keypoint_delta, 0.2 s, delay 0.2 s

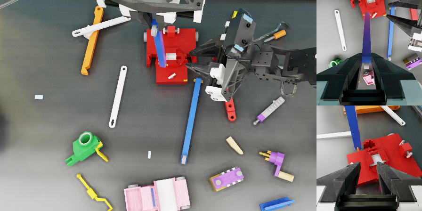R 61 688 294, -84 46 27, 31 0 95, 23. L -11 525 289, 7 100 2, 97 -6 -22, 11. Camera 780, -1 96 27, 100 1 0

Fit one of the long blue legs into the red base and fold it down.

R500500500499500495501500504 L498507533475503493497499486
